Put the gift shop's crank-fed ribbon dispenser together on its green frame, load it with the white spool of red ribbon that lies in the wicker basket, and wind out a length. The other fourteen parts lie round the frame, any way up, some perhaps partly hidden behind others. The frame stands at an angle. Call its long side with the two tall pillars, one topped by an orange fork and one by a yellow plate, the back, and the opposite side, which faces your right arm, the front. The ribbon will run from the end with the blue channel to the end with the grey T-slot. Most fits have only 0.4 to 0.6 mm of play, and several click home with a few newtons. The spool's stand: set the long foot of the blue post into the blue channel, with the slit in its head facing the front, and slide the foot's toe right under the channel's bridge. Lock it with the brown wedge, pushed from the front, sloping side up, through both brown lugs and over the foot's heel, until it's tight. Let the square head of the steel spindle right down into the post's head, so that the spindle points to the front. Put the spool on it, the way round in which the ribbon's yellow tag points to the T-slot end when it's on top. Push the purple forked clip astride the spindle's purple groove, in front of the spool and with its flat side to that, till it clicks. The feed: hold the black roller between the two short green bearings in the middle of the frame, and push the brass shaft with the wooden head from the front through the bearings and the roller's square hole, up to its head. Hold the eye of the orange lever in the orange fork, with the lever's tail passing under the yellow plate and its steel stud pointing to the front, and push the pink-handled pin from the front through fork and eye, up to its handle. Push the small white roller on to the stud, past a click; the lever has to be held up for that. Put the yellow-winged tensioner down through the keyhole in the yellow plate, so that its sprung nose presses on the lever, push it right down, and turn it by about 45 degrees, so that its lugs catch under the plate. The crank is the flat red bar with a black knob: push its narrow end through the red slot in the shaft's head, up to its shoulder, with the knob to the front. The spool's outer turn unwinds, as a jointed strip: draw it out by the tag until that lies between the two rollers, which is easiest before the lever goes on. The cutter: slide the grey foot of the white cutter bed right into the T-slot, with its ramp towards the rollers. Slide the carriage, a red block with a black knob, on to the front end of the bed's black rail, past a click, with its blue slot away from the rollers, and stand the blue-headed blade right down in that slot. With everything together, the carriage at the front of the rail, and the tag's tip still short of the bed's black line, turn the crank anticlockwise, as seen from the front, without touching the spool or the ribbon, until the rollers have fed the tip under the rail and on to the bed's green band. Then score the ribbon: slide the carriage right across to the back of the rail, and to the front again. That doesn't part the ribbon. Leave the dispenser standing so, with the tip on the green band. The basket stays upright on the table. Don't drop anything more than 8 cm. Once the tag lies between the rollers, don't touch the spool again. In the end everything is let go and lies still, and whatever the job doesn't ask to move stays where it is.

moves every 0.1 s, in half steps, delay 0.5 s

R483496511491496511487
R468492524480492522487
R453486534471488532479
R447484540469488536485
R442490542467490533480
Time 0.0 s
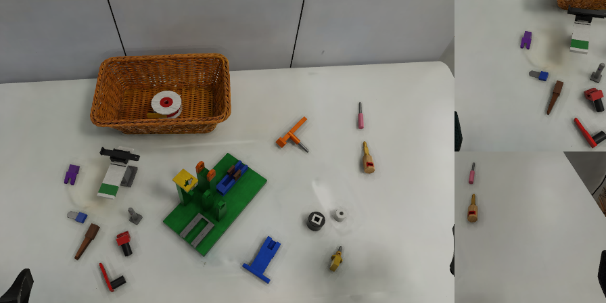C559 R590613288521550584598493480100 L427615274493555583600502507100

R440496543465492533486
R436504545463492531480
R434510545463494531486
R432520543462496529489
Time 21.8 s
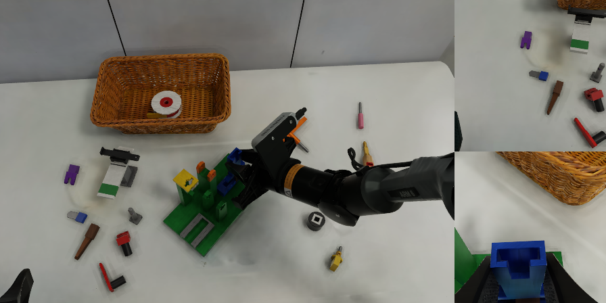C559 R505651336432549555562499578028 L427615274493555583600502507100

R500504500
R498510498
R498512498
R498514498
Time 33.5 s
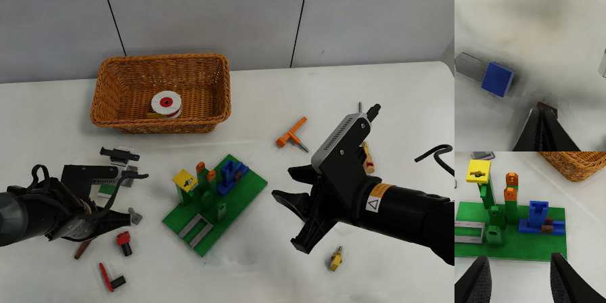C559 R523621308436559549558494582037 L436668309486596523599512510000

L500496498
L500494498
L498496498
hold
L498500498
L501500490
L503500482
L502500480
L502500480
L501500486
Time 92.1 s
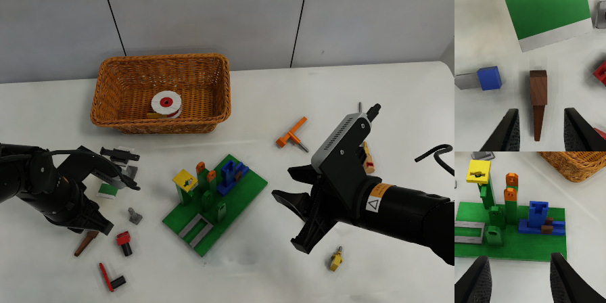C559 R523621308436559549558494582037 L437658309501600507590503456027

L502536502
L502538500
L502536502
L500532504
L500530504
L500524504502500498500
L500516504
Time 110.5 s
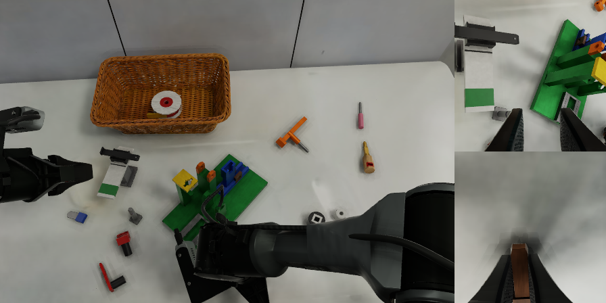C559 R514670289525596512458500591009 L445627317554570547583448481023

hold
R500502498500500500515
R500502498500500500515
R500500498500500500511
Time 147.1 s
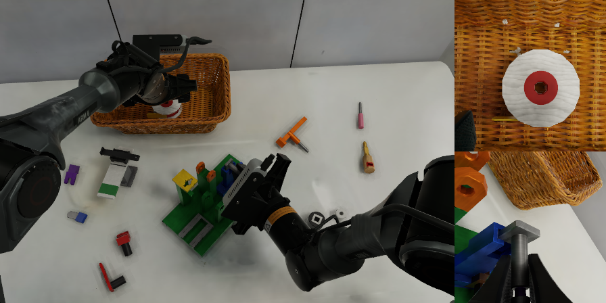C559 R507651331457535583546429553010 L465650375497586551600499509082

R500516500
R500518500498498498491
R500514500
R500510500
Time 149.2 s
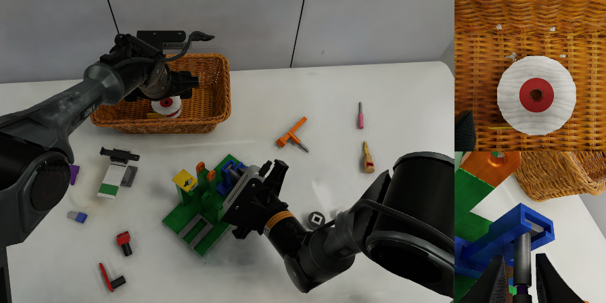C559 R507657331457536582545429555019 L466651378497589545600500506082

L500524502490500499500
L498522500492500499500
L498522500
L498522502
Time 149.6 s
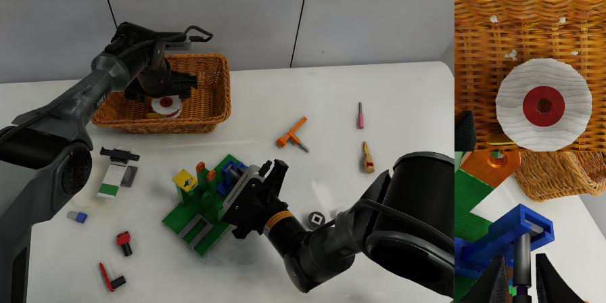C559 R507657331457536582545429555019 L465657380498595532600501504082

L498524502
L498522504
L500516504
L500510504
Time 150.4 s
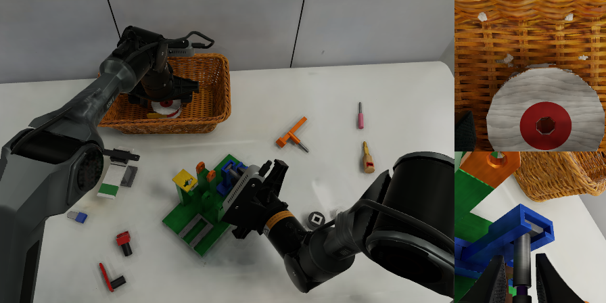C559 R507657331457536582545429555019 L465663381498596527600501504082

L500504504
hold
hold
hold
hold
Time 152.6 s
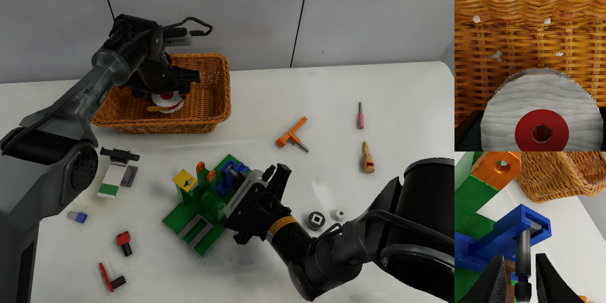C559 R508655328456536582545430555019 L468655380505596528600493506068

R519474491502496500508 L537444469499484468490
R506460500506490504514 L537452469494484469490
R495446512507482509514 L539456465493484467490
R491450511507480509507 L535464467492486471490
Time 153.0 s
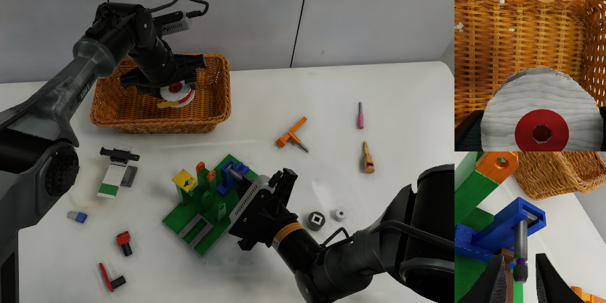C559 R510652325455536582546430555023 L475644375520594528596475512068

R491446511511476507514 L535470469490484473490
R491442513513474507514 L535474469486484473490
R493438515515474507507 L537478467486484473490
R497434512520474504514 L539480465482484472490
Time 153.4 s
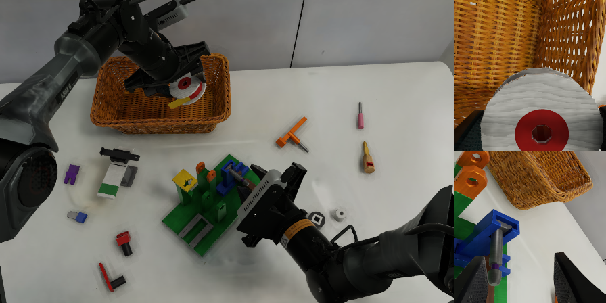C559 R511645325452531582548431554045 L481636369534590529589459521068

R503426512524472500514 L541482465480484470490
R503434508522476498507 L537484469482486474490
R512434505527474492514 L539482465478484472490
R522436502529474486514 L541478461476482470490
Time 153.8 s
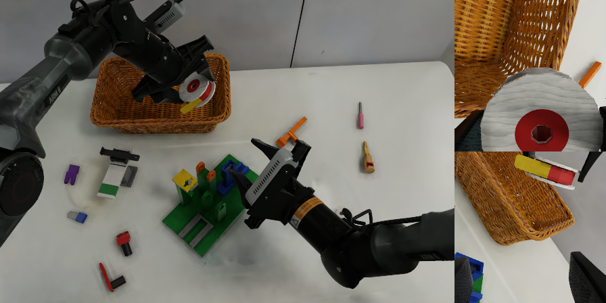C559 R510634329441521578547430555061 L486632364544586526580449532068

R534442499534476479509 L546474458471478466490
R541452495532478472500 L546474458469478465490
R534484505531482466500 L543472459469478465490
R525512518529484462500 L541470459469478465490
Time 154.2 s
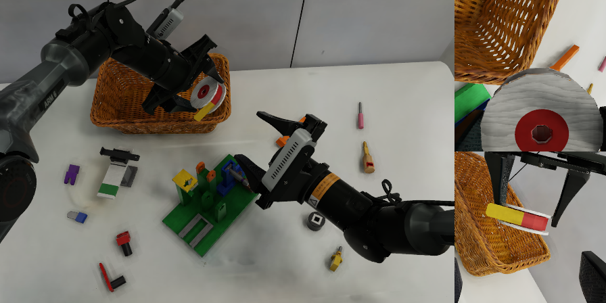C559 R511622332431511571541424551078 L491631360554581521569443545068

R513520517518490473500 L539468461469478467490
R503518508509494485500 L539466463467478467490
R498514502502496494500 L537466465467478467490
R498512502 L535466467465478467490
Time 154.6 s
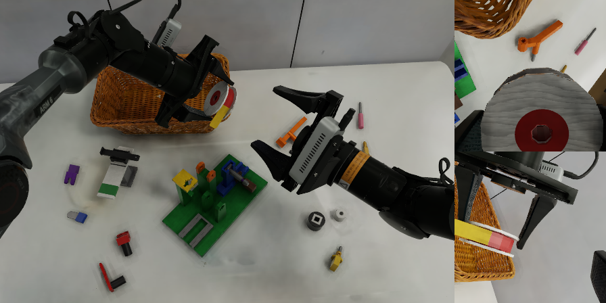C559 R517612333423506564526412540090 L498629354565574516552441562068

R498510502 L531466468465478467490
R496508502 L528464472466480469490
R496506500 L522472478476486478490
L518472481478488480490
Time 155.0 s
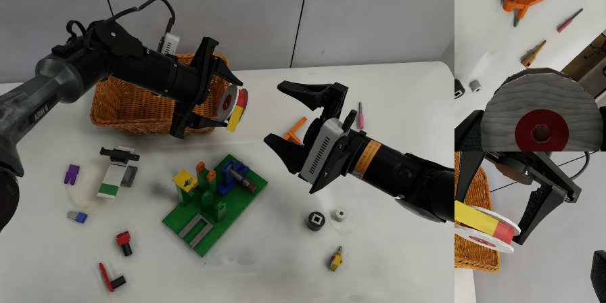C559 R520612335421510561513406532090 L503625348575565513533446577068

L516476481480488480490
L516476481480488480490
L513480483483490485490
L511478485483492485490
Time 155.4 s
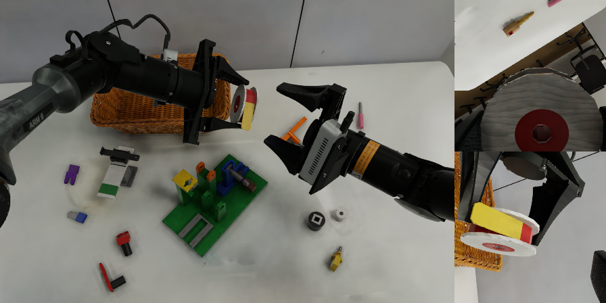C559 R520614335421511560512406532090 L507621344583554512514458589068

L511478485481490484490
L511476483479490482490
L511478483481490484490
L509482487487494489490
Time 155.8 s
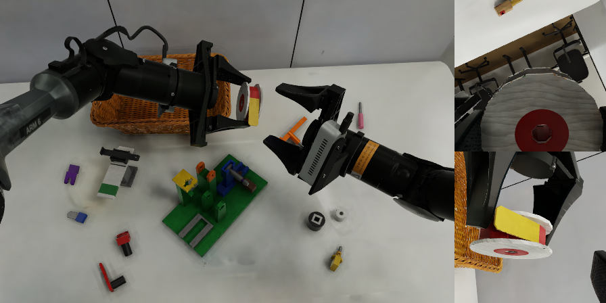C559 R520614335421510560511406532090 L509619343587547514504466594068

L507488489493498493490
L507490489
L505492488
L505492488
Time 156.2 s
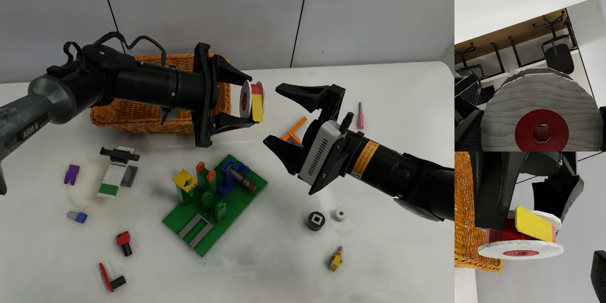C559 R520614335421510560511406532090 L510616342589542515496475597068

L505492488
L505492490
L504496494
L502498496
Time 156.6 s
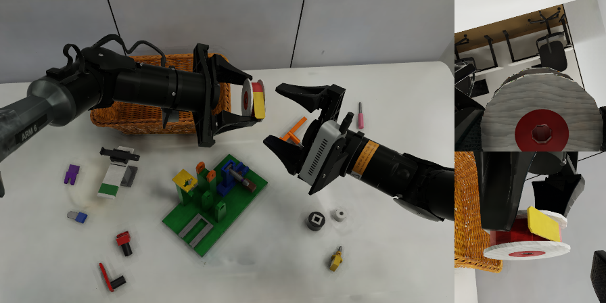C559 R520614335421510560511406532090 L511616342590540516493478597068

hold
hold
R489496511500498498500
R478494518
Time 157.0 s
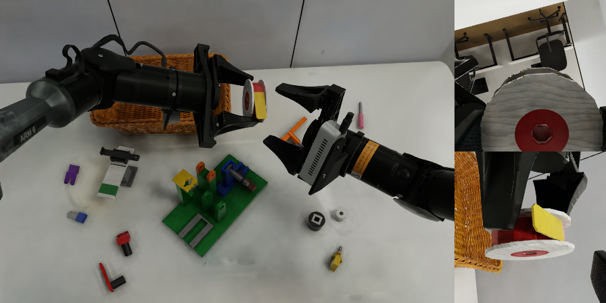C559 R520614335421510560511406532090 L511615341590540516492479597068

R478492518
R479500516
R482504519
R484506519
R491504513
R493504513
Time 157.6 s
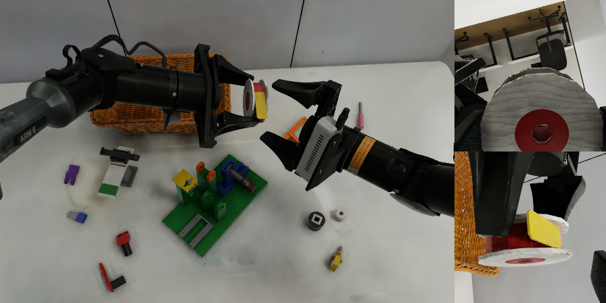C559 R518613337420510559511405531090 L511615341590540515492479598068

R491504513
R489504515
R487502515
R491502511
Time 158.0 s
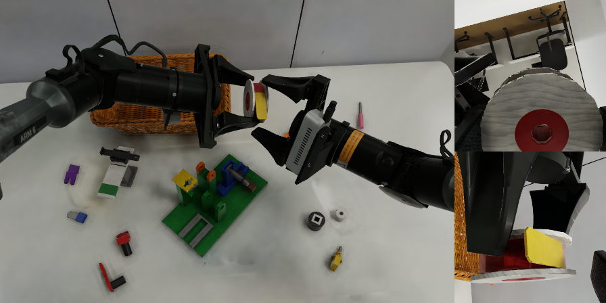C559 R515613339420510559511406531090 L512614340591540515493479598068

R497502508
R500502506
R502502504
R502502504
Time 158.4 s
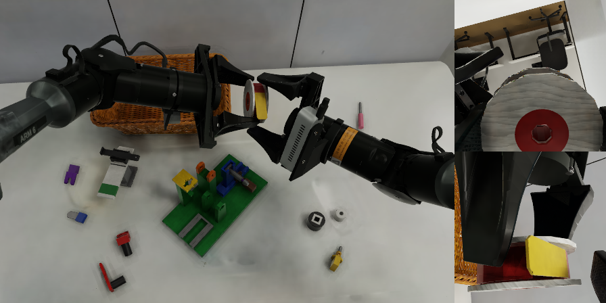C559 R513613340420510559511406531090 L512614340591540515493479598068

R502502504
R500502504
hold
hold
hold
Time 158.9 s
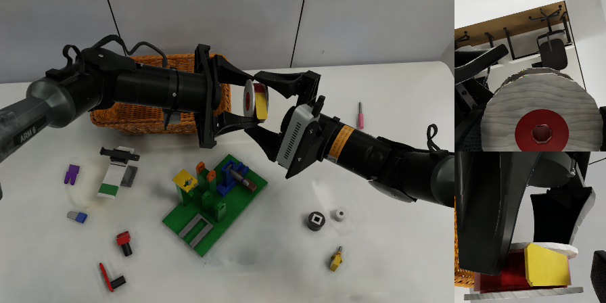C559 R512613341420510559511406531090 L512614340591540515493479598068

hold
R500500500500500498460
R500500500500500498460
R500500500500500500460
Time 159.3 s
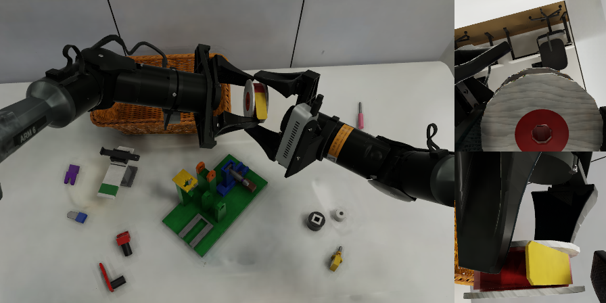C559 R512614341420511559510406532090 L512614340591540515493479598068

R500500498500498500460
R500500498500498500460
R500500498500498500460
hold
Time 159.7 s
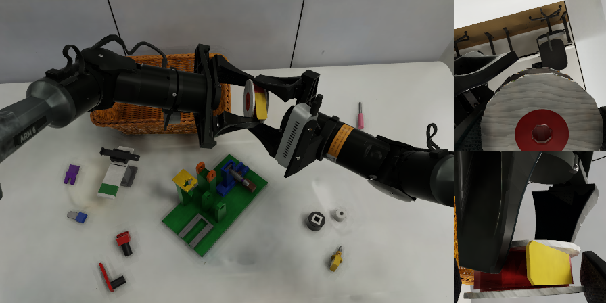C559 R512614341420511560510406532072 L511615340591540515493479598068

hold
hold
hold
L500498500502500500514
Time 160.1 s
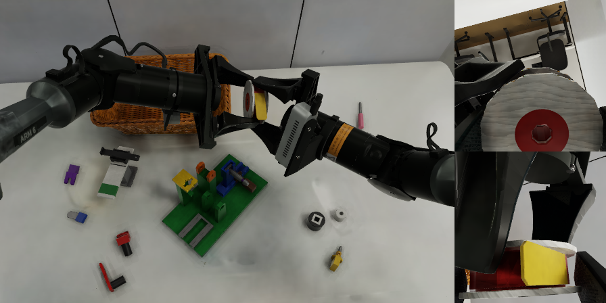C559 R512614342420511560510406531068 L511615340591540515493480598068

L500498500502500500508
L500500500502500500506
hold
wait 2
R517482489494514502490 L482498499
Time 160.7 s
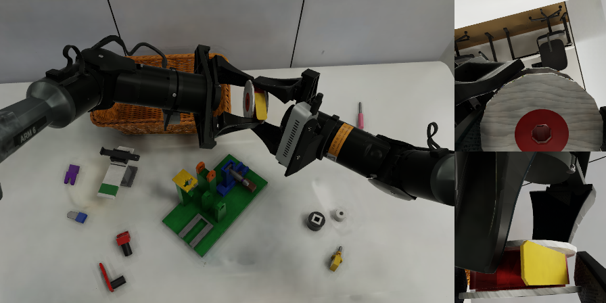C559 R512614341420512559510406532068 L512615340591540515493480598073

R534466477488528503490 L466492495
R553464460480536504490 L447494490498496504500
R564470449473538508490 L431502488499492508500
R551486460477528506490 L440508495499492510500
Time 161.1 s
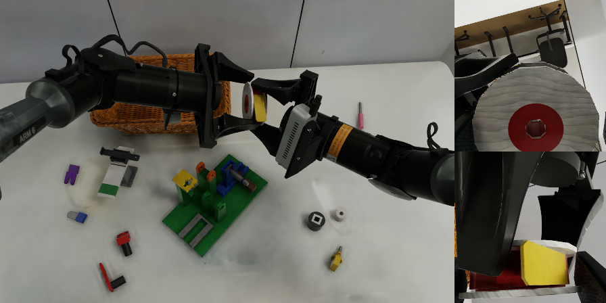C559 R512614341420512558509406532068 L512614340591539515493479598076

R547500460475522508490 L437518487499490512500
R546506454473520508490 L429524480499488516500
R546508450473518510490 L424526478499486516500
R540518449469516512490 L417530479501484518500
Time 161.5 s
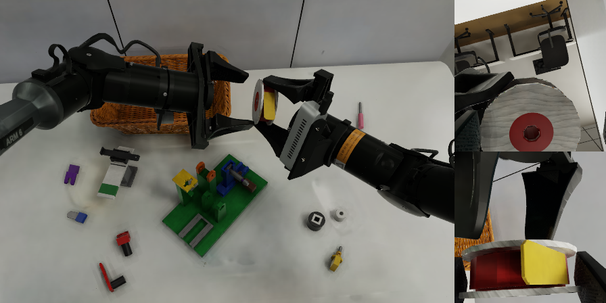C559 R517608337428514568515408535068 L508612338591539515492479597076

R532526450467512511490 L413532479500480520500
R526530454469510512490 L417534479500482520500
R515536459467508511490 L417534479502482520500
R505542466467506513490 L415536479502480520500
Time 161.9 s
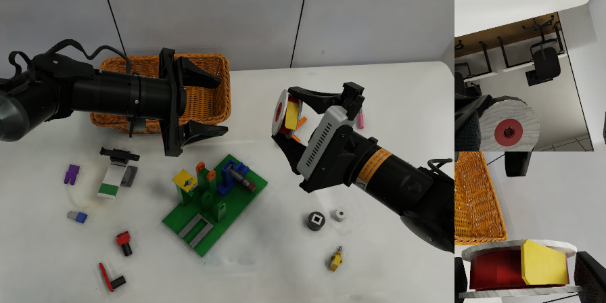C559 R524607329436520574524413544068 L497613336588544520488479597076

R498542470467504511490 L417536479500480520500
R490546479467506511490 L416536477500480522500
R481550486467506511490 L414538475500480522500
R477554492467506509490 L418536473500480520500
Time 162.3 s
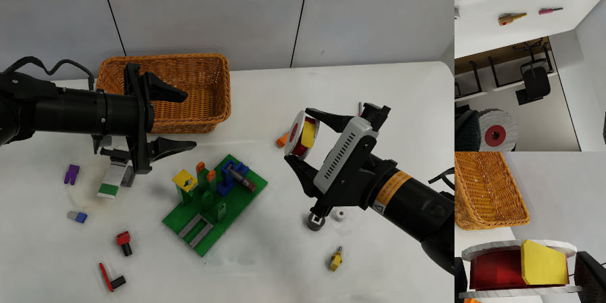C559 R528610322439528574533423555068 L485616331582551527482477596076

R472566500467508505490 L416536473500480520500
R467572507470510504490 L414536473500482522500
R467568513474512504490 L416536473500482522500
R471568516476514502490 L441526483499488516500
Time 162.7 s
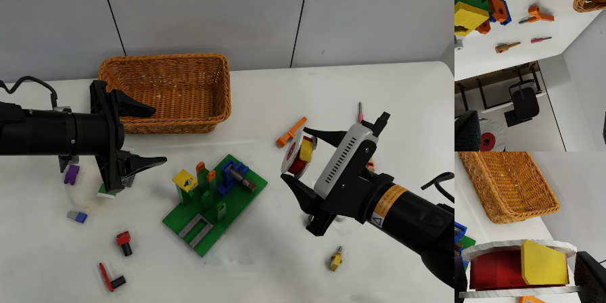C559 R527616318439536571540437567068 L472620326573558535475474593076

R472568518480516500490 L466518493499492510500
R472572518480518500490 L484512501500496506500
R481546515488512499490 L488510503
R489542511490512497490 L490510501
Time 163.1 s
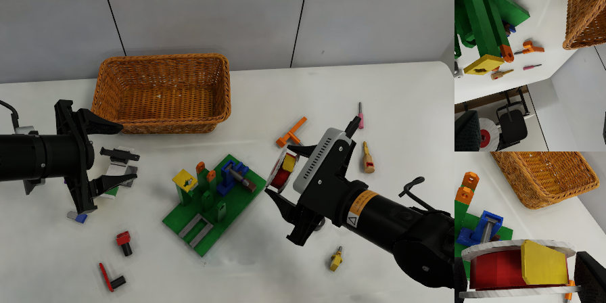C559 R522628317441548565546453576068 L460624321564564543469471590076

R491542509492512497490 L490510501
R493546507490514495490 L492508501
R495540508492512495490 L494504502
R494532506494508496490 L496502500
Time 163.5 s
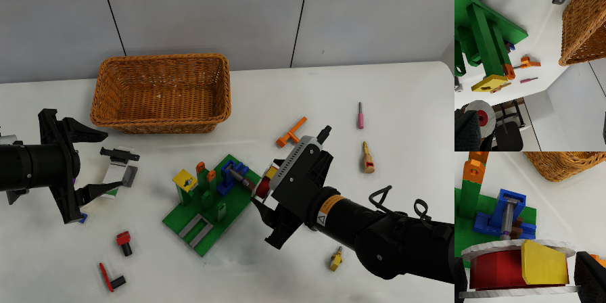C559 R518641319447557563553464577068 L455625319560566544467470590076

R494524506496506496490
R491516507
R489512511500504498490
R487508511
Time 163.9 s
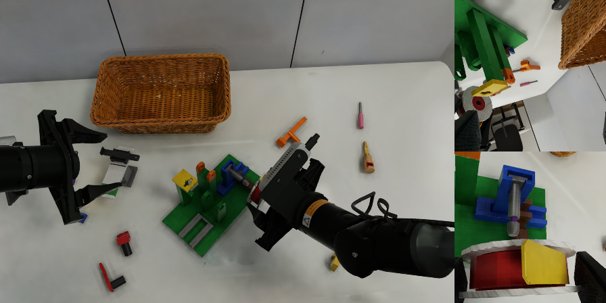C559 R518649320453563562558468575068 L455626319559567545467470589076

R487508511500502498490
R487508511
R489506509500502498490
R491502507
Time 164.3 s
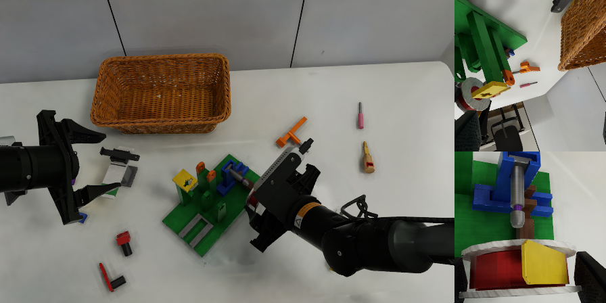C559 R517654320458566562560469574068 L454626319559568545467470589076

R494498504
R496496504
R496496502
R496496502
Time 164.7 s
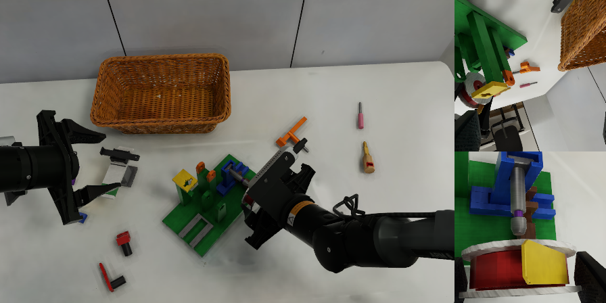C559 R516656322459567562561469573068 L454627319559568545467470589076

R496496502
hold
hold
hold
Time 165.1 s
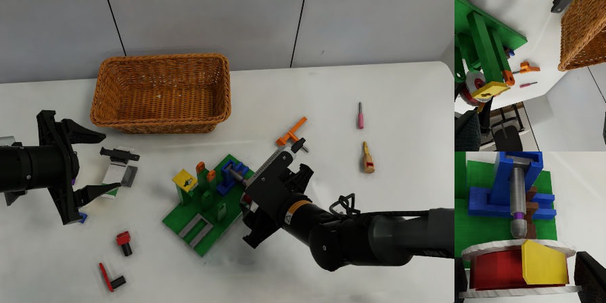C559 R516656322460567563562470572068 L454627319559568545467470589076

hold
R500498500
R498496500500498500490
R498496500
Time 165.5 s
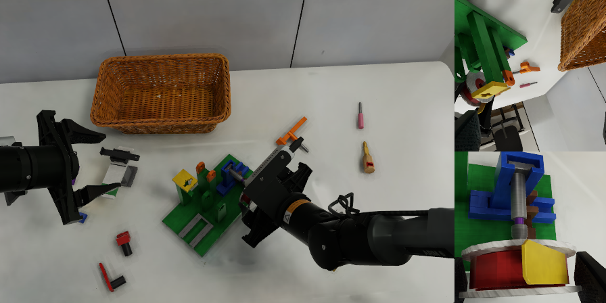C559 R515656323460567563562469572068 L454627319559568545467470589076

hold
hold
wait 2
R498498500
R496498502
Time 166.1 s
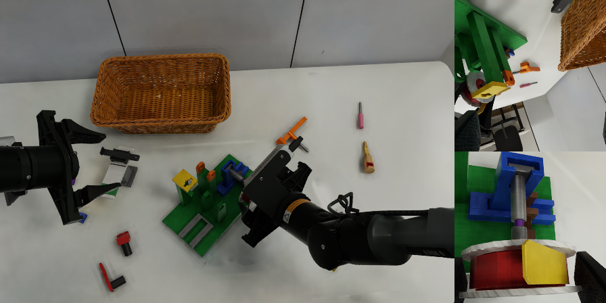C559 R515656323460567563561468572068 L454627319559568545467470589076

R494496506
R493496509
R491498511
R495502508
R500504504
R500506502
R500506502
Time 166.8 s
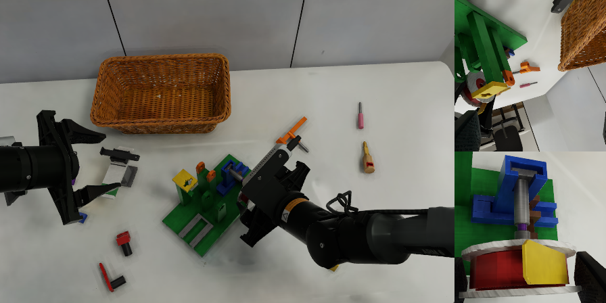C559 R514655323459567562561469573068 L454627319559568545467470589076

R500506502
R500506502
R502504502
hold
